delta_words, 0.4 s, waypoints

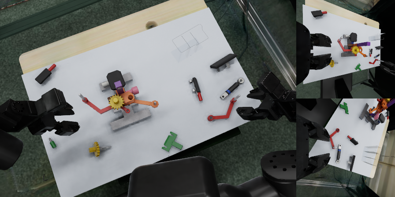R 348 984 272, -38 87 31, 64 1 77, 52. L -231 901 195, 44 88 18, 39 -1 -92, 29. Camera 1046, 1 96 28, 100 -1 0

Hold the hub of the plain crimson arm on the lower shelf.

R left 4 down 5 away 4 tipaway 1 close 22 L right 0 tipaway 0 open 1
